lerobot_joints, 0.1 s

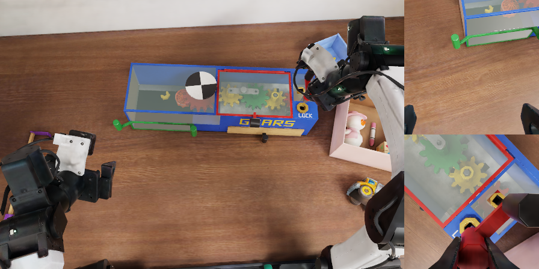R joints -6 101 91 -63 -16 -42, 397 -242 192, 30 26 -92, 63 -77 -1, 20. L joints 14 47 45 -48 20 21, 247 250 215, 67 -18 -72, -25 -97 1, 85. Camera 28 23 885, 37 -1 -93, -5 -100 -1
{"right_j1.pos": -5.5, "right_j2.pos": 101.4, "right_j3.pos": 91.2, "right_j4.pos": -62.7, "right_j5.pos": -16.1, "right_j6.pos": -42.4, "right_grip.pos": 20, "left_j1.pos": 13.9, "left_j2.pos": 47.4, "left_j3.pos": 45.3, "left_j4.pos": -47.6, "left_j5.pos": 19.8, "left_j6.pos": 21.3, "left_grip.pos": 85}

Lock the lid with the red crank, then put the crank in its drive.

{"right_j1.pos": -5.5, "right_j2.pos": 107.9, "right_j3.pos": 99.0, "right_j4.pos": -65.6, "right_j5.pos": -16.1, "right_j6.pos": -46.1, "right_grip.pos": 7, "left_j1.pos": 13.9, "left_j2.pos": 47.4, "left_j3.pos": 45.3, "left_j4.pos": -47.6, "left_j5.pos": 19.8, "left_j6.pos": 21.3, "left_grip.pos": 85}
